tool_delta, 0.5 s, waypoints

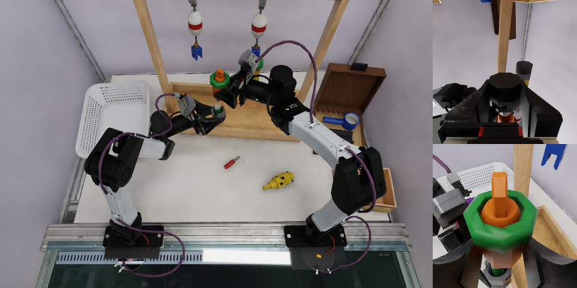R -4 629 558, -92 0 39, 39 1 92, 44. L -15 751 548, 93 -18 33, -33 4 94, 46. Camera 948, -2 87 50, 100 2 0

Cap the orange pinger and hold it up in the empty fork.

R504502496500499500486 L489503513496499503486
